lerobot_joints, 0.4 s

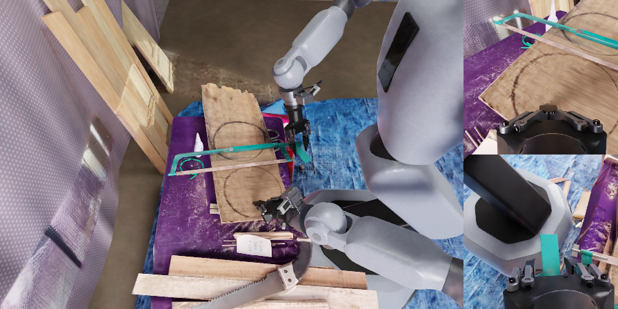R joints -48 29 -29 106 -15 2 -62, 186 -178 55, -24 40 -88, 84 54 2, 47. L joints 77 -59 0 -103 -9 23 9, 357 46 60, 54 -53 -65, -70 -71 -1, 0. Camera 406 527 938, 3 -61 -79, -100 -4 0
{"right_j1.pos": -47.7, "right_j2.pos": 29.0, "right_j3.pos": -28.8, "right_j4.pos": 105.9, "right_j5.pos": -14.5, "right_j6.pos": 2.4, "right_j7.pos": -62.1, "right_grip.pos": 53, "left_j1.pos": 77.3, "left_j2.pos": -58.8, "left_j3.pos": -0.5, "left_j4.pos": -103.1, "left_j5.pos": -9.1, "left_j6.pos": 22.9, "left_j7.pos": 9.3, "left_grip.pos": 0}

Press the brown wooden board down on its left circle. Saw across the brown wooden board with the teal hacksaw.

{"right_j1.pos": -45.6, "right_j2.pos": 22.8, "right_j3.pos": -25.6, "right_j4.pos": 110.2, "right_j5.pos": -8.6, "right_j6.pos": 3.9, "right_j7.pos": -65.3, "right_grip.pos": 97, "left_j1.pos": 78.0, "left_j2.pos": -57.8, "left_j3.pos": -1.2, "left_j4.pos": -106.6, "left_j5.pos": -9.8, "left_j6.pos": 26.9, "left_j7.pos": 9.3, "left_grip.pos": 0}
